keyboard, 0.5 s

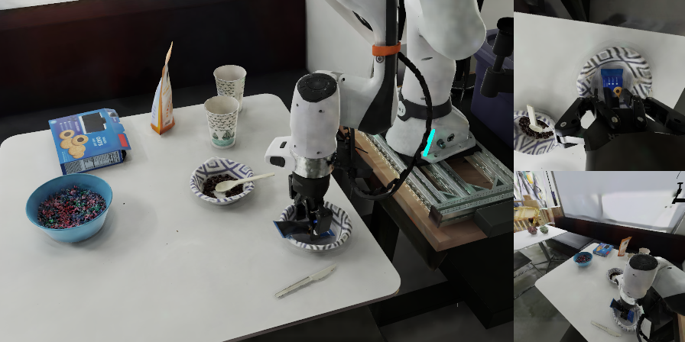R 114 827 813, 2 100 1, 41 0 -91, 61. Camera 852, 1 64 77, 100 -1 0

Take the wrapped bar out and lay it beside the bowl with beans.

> x1
